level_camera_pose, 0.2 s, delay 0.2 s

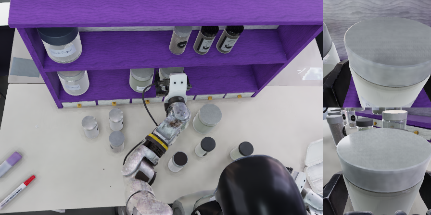R 408 798 158, -81 17 57, 58 1 82, 70. L 128 739 448, -13 19 97, 99 -3 14, 71. Camera 859, 12 91 40, 99 -13 0
R602699290419517557558501582070 L532685362487519597599497514071

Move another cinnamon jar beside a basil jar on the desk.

R604700290421518558559500581029 L533685363487518598599501513029
